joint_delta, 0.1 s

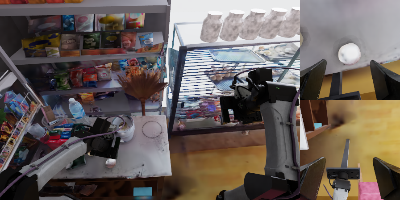R joints -12 86 110 -88 -6 -10, 271 -356 304, 45 1 -89, 0 -100 -1, 87. L joints -22 77 50 -41 0 -10, 241 205 77, 33 -14 -93, -22 -97 7, 81. Camera -106 -11 825, 70 0 -71, -2 -100 -1

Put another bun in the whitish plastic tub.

L494479485480507478501
